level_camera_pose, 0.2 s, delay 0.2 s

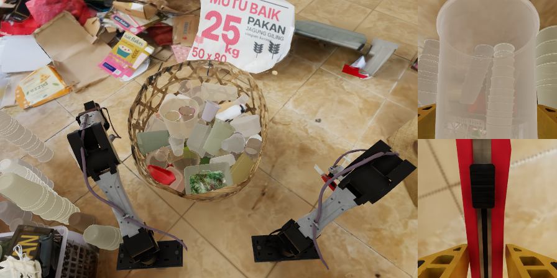R 497 959 356, -1 100 8, 86 -3 51, 29. L -537 880 516, -66 72 -21, 38 8 -92, 76. Camera 1089, -2 84 54, 100 3 0
R624740339499600508586497551029 L366720379434572479538508408076

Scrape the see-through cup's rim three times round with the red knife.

R625757336496600503589502546026 L362741379430566472534497406074
